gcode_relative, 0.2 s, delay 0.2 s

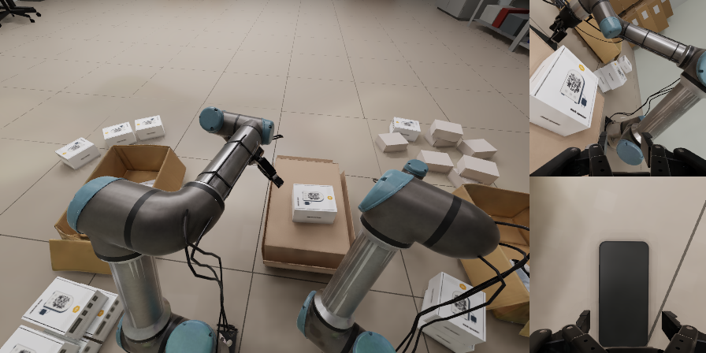R 561 -477 49, 0 0 -100, 30 -95 0, 87. L 449 24 355, -58 -71 -40, -57 0 82, 46. Camera -87 50 948, 69 3 -72, 6 -100 1

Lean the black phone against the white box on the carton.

T1 G91 G1 X0.8 Y0.4 Z-5.3 A0.0 B0.0 C0.0 S87.6
T2 G91 G1 X0.0 Y0.0 Z0.0 A0.0 B0.0 C0.0 S45.4
